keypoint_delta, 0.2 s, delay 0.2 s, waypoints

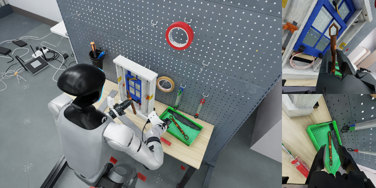R 146 924 559, 39 61 69, 64 -72 28, 29. L -57 816 624, 76 -19 62, 41 -60 -69, 14. Camera 1014, 0 77 64, 100 0 0

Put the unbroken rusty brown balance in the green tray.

R465488490461488525479491520 L499501500496508509507491490
